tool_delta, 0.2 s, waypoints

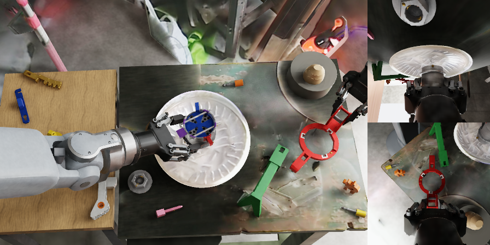R 350 897 446, -22 96 -19, -71 -2 71, 30. L 29 898 413, 76 49 42, -47 -2 88, 66. Camera 959, 0 90 44, 100 0 0

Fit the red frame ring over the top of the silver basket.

R510504471500501499470 L472497484498497487459
